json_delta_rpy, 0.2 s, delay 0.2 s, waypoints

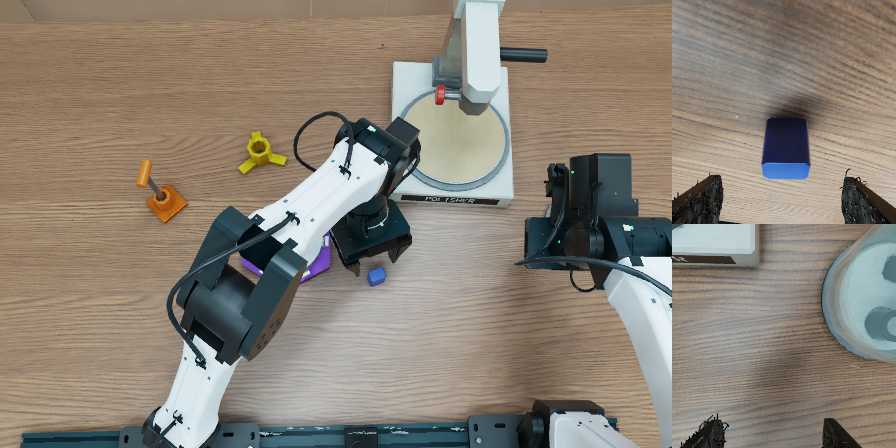R 263 -265 124, 31 -4 -95, -6 -100 2, 41. L 261 -24 56, -35 -13 -93, 34 -94 0, 53. Camera 26 45 903, 33 -1 -94, -3 -100 1

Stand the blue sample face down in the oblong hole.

{"right": {"position": {"x": -0.5, "y": 0.1, "z": -0.5}, "rotation": {"roll": 0.1, "pitch": 0.1, "yaw": 0.3}}, "left": {"position": {"x": -10.2, "y": -5.7, "z": -24.0}, "rotation": {"roll": -0.6, "pitch": 0.1, "yaw": -0.4}, "grip": 0.61}}
